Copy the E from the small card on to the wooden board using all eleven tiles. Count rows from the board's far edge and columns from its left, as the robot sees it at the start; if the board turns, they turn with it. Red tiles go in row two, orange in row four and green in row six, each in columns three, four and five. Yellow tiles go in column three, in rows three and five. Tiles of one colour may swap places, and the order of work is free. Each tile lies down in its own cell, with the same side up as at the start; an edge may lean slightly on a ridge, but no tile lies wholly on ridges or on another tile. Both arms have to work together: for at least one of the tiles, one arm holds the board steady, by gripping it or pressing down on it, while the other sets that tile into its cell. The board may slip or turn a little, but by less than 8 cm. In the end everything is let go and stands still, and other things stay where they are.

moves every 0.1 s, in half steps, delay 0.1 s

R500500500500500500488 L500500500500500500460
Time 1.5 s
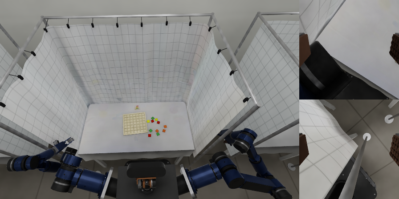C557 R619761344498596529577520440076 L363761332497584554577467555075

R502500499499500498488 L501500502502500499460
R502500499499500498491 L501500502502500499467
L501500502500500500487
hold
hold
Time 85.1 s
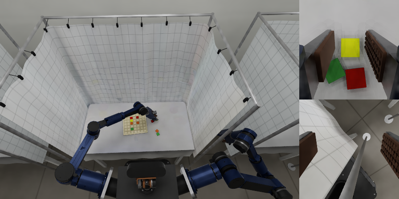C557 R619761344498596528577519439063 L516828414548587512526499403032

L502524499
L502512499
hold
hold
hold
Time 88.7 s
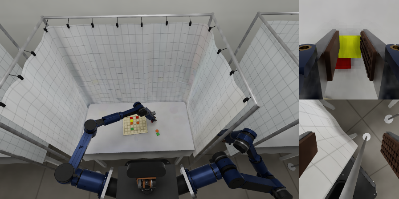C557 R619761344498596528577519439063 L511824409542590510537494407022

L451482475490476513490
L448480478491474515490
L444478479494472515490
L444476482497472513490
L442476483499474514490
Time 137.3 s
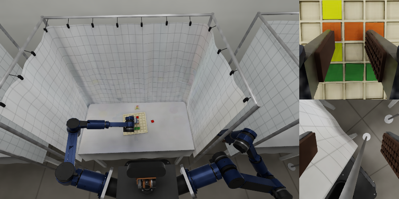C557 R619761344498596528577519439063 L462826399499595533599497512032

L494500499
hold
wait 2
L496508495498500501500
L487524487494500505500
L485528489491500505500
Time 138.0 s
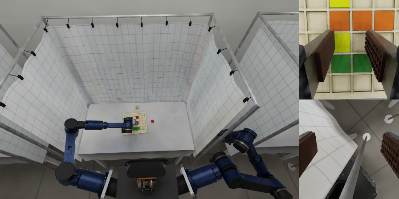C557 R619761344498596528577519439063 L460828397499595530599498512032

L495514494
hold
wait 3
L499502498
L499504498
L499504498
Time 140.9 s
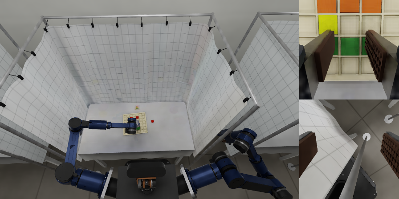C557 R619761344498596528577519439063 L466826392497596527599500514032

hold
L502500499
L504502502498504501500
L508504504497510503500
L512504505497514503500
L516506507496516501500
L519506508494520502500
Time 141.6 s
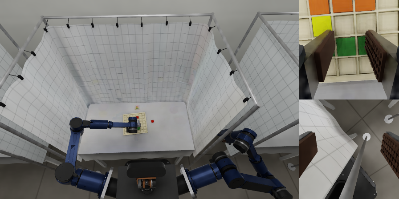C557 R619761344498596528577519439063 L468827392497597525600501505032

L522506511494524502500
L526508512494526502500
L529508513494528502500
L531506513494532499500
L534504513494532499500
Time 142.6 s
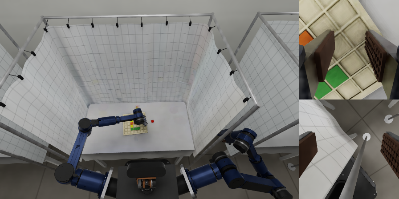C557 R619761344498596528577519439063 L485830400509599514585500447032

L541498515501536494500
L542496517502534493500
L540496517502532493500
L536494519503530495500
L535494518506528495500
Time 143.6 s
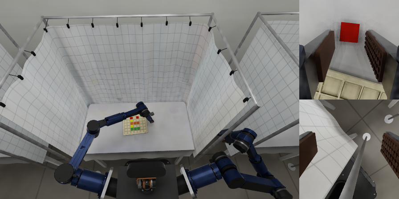C557 R619761344498596528577519439063 L504827409527596510542498409032

L514496504503510497500
L507498505502506499500
hold
hold
hold
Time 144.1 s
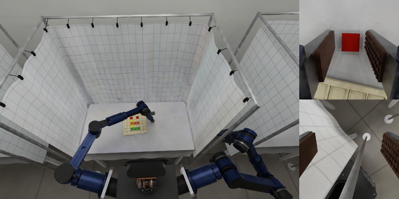C557 R619761344498596528577519439063 L506826410529595510536499407032

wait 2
L502512499502502499500
L504532499502506499500
L503538497
L503520497
L500504497
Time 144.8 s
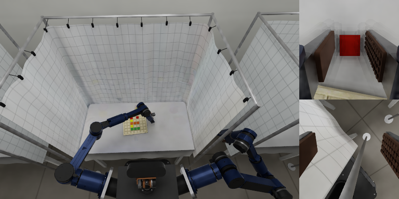C557 R619761344498596528577519439063 L507831410530595510534499406032

hold
hold
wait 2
L500504500
L498508501
L498508501
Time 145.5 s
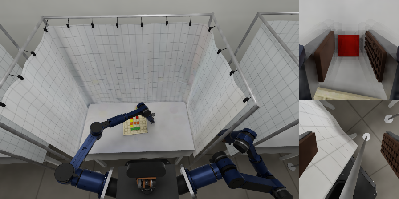C557 R619761344498596528577519439063 L507832409530595510534499406032

L498506501
L500504500
L500504500
L500502500501500502482
L500500500501500502482
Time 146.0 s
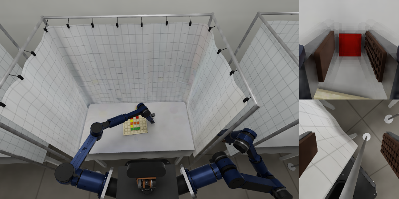C557 R619761344498596528577519439063 L507833410529595510534500406029

L500500500500502500489
L500500500500500500493
L502500499500500500493
L500500500500500500493
L498494501
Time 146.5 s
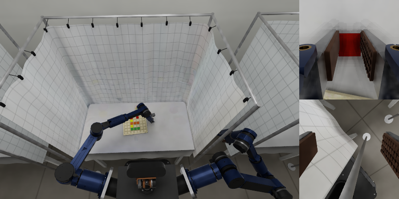C557 R619761344498596528577519439063 L507833410529595511534500406022

L500490500
L501482502
L500476500
L500472500
L500472503
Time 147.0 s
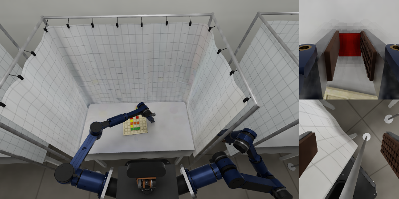C557 R619761344498596528577519439063 L508829409529595510533500406022

L500482503
L500494500
hold
hold
hold
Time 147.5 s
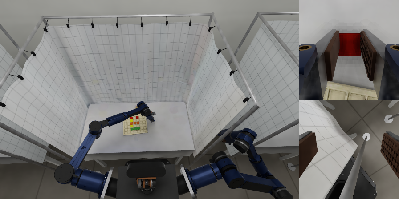C557 R619761344498596528577519439063 L508826409529595510533500406022

hold
L481500508500504500490
L432500522499510498490
L377502536499516498490
L337502541500518500490
L328500530500518500490
L354500514499516498490
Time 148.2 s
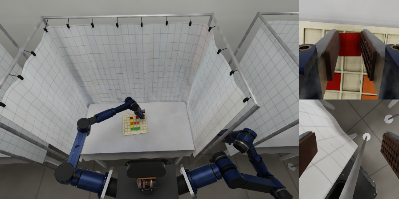C557 R619761344498596528577519439063 L481826416531595506519500402022

L405498508499508498490
L461498503
L493500501
hold
hold
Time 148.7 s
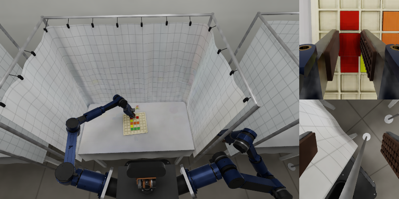C557 R619761344498596528577519439063 L463826418532595504514499401022

hold
R501494504503500500500
R506476516507504502500
R510450531509510505500
R511426542514514507500
R514400548519518508500
R513374551524520511500
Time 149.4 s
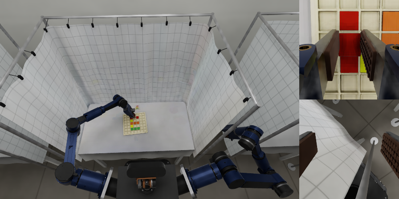C557 R622749351497593536570528435063 L463826417532595504514499401022

R510354546525522515500
R508334535528526518500
R503316516531526521500
R499308493532526526500
R496306467531528529500
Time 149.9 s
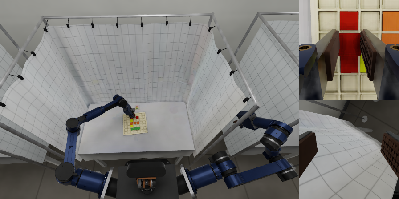C557 R624705360493580560545556430063 L463826417532595504514499401022

R491306442533526530500
R490316415531524531500
R489334392531522534500
R489356377531520534500
R489378367528518537500
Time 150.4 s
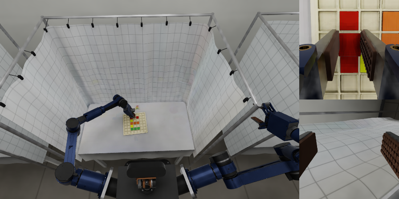C557 R623658339489557581506582443063 L463826417532595504514499401022

R489406367525516534500
R492428370523512531500
R493450384517508527500
R495468403515506521500
R497480430510506515500
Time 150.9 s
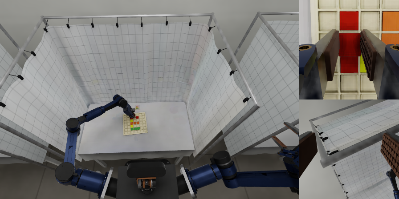C557 R621637307485537592474588461063 L463826417532595504514499401022

R498490460506504508500
R499496486
hold
hold
hold
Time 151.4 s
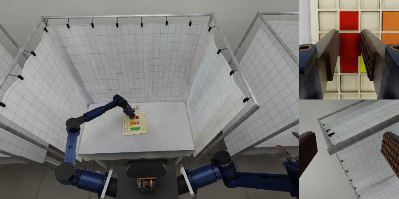C557 R621635299486532594468588465063 L463826417532595504514499401022

hold
R493498504
R473488512498498494500
R449476526496498485500
R423468545494498479500
R399464562491496474500
R377468583489494468500
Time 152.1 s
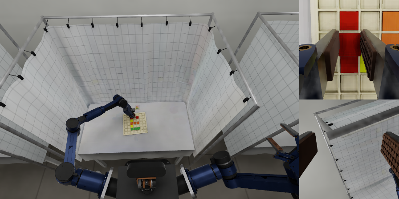C557 R607629306488536592479590462063 L463826417532595504514499401022

R355478604488492463500
R340496623485490460500
R327518636483488457500
R316544651480484457500
R315576659479480458500
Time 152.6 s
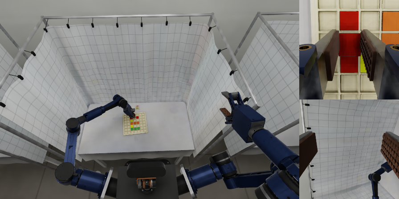C557 R565627338493551586517585451063 L463826417532595504514499401022

R320606656477478459500
R325634649475476461500
R339656638475474463500
R353672618475472469500
R370680597476474473500
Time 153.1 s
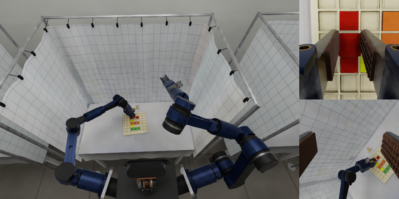C557 R518659377495569572557561445063 L463826417532595504514499401022

R393672575478476477500
R411658555479478481500
R432636537483482486500
R452600521488488492500
R475560510492494496500
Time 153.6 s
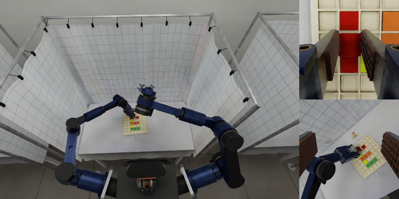C557 R493700394495582557577540450063 L463826417532595504514499401022

R490522503
R498504501
hold
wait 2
R498512507500496497500
R495544525500488490500
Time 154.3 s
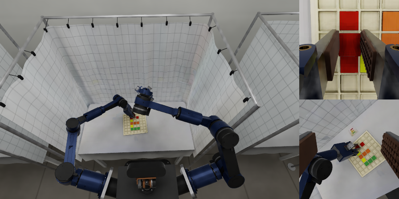C557 R490705395495583555579537451063 L463826417532595504514499401022

R494590546496480483500
R490634560494470477500
R488672561491460474500
R492706553489454470500
R495726535487446469500
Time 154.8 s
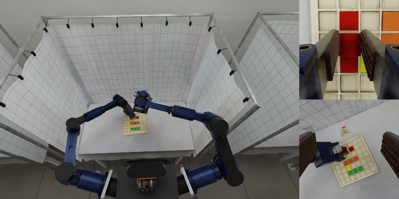C557 R487737409496586551595519476063 L463826417532595504514499401022

R496738511486442473500
R496744483484440477500
R500736456481438480500
R501714435483442486500
R501684422485448491500
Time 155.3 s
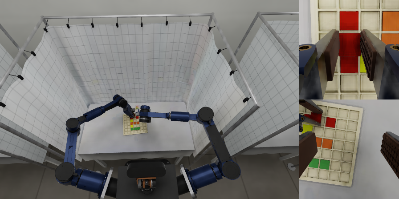C557 R485799406491593536594497533063 L463826417532595504514499401022

R502650421485456494500
R502606433487470497500
R501560458493482498500
R502522483497494500500
R500504497
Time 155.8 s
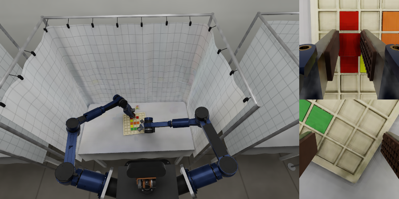C557 R484828391485596523579498561063 L463826417532595504514499401022

hold
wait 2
R499508493
R501522479496500501500
R503524475
R501512489
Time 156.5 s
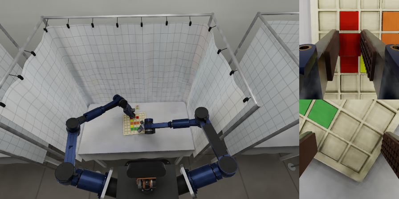C557 R484831388484596522579499561063 L463826417532595504514499401022

hold
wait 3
R502502499
R500504500
R499504498
R499504498500498500500
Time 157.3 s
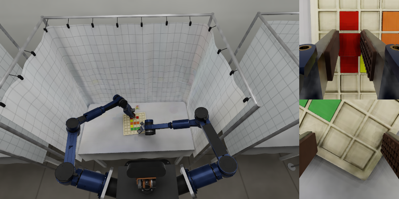C557 R484832387484596522579500561063 L463826417532595504514499401022

hold
R500504500
R500504500
R500504500501500502500
R500504500
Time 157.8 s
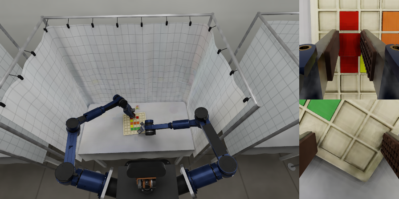C557 R484833387483596522579500562063 L463826417532595504514499401022

R500504497
R500502500500500500495
R500500500500500500495
R500500500500500500495
R502500499498500501507
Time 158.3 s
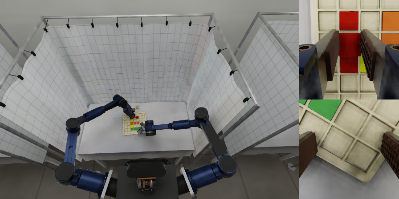C557 R484834387483596522579500562063 L463826417532595504514499401022

hold
hold
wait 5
L500508500
L501522502501500502490
L501524502
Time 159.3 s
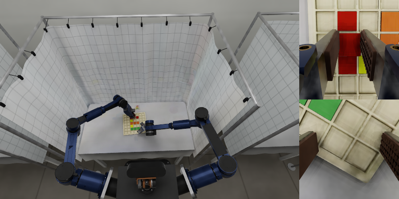C557 R484834387482596522579501562061 L463827417532595504513499401022

L502512499
hold
hold
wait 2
L500504500
L500508503
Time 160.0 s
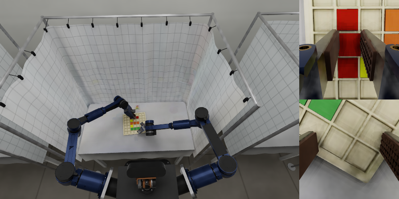C557 R484834387482596522579501562061 L464830417531595504514500401022

L500508503
L500508500
L500506500
hold
L500500500500500500514
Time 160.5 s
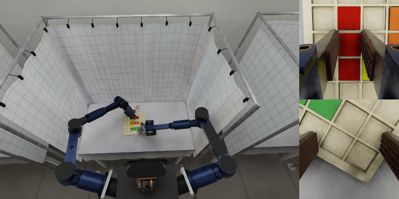C557 R484834387482596522579501562061 L464832418531595504514499401022

L500500500500500500512
L500500500500500500509
hold
hold
hold
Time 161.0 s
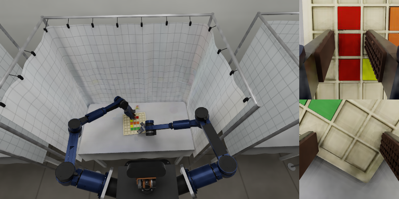C557 R484834387482596522579501562061 L464832418531595504514499401032

L500496500
L500490500
L500484500
L500480500
L498476501
L500474503
L501484502
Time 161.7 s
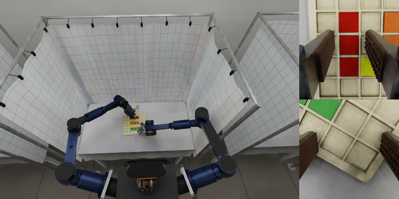C557 R484834387482596522579501562061 L464827418531595504513500401032

L500496500
hold
hold
hold
R500502500500500500514 L500494500500500500540
R500502500500500500514 L500488500500500500540
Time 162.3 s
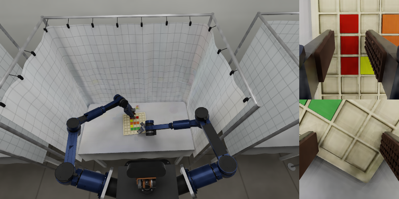C557 R484834387482596522579501562063 L464825418531595504513500401038

R500488500499502498511 L500484500500500500530
R500476500497502497500 L500482500500500500512
R498472501499500496500 L501482502
R498472501 L501478502
R498472501499500498500 L500472500
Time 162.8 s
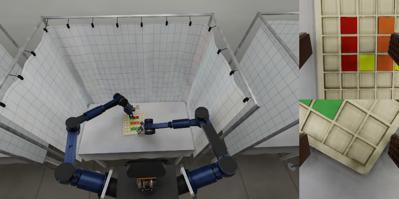C557 R484830386484597520579500561074 L464821418531595504513500401073

R498472501497500497500 L498472501
R498472501 L498474501
R498472501499500498500 L501474502
R498472501 L501472502
R498472501499500498500 L500472500
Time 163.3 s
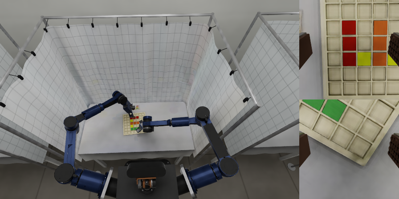C557 R484823386486597518579500561074 L464814418531595504513500401073

R501472502 L500472500
R500482500499500498500 L500482500
R500494503 L501494502
R498498501
hold
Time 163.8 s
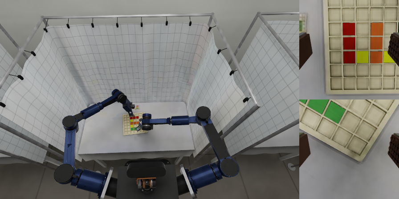C557 R484818387487598518579499561074 L464809418531595504513500401073

hold
hold
hold
hold
hold
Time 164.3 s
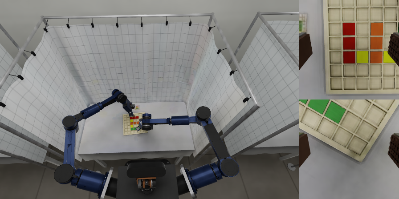C557 R484818387487598518579499561074 L464809418531595504513500401073

hold
hold
hold
hold
hold
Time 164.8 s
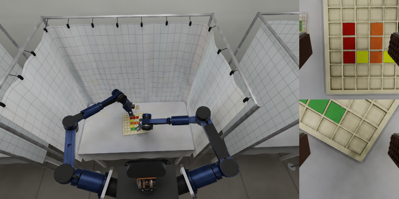C557 R484818387487598518579499561074 L464809418531595504513500401073

hold
hold
hold
hold
hold
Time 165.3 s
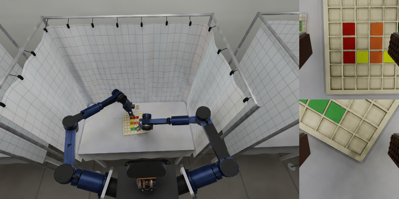C557 R484818387487598518579499561074 L464809418531595504513500401073

done
